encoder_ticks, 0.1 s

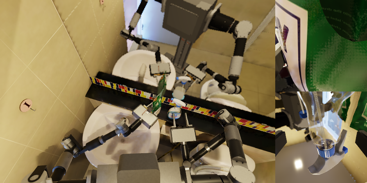R joints -37 68 -44 -114 119 -122 113, 393 -276 160, 98 4 21, -4 100 1, 69. L joints 45 87 150 97 -7 -47 146, 487 -134 110, 70 -67 -26, -69 -72 0, 54. Camera 29 -2 1153, 49 -1 -87, -4 -100 -1
1626,2821,1548,753,3400,656,3333,69,2555,3038,3753,3148,1967,1515,3704,54

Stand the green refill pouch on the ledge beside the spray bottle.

1626,2821,1548,753,3400,656,3333,67,2557,3039,3753,3146,1966,1510,3703,82
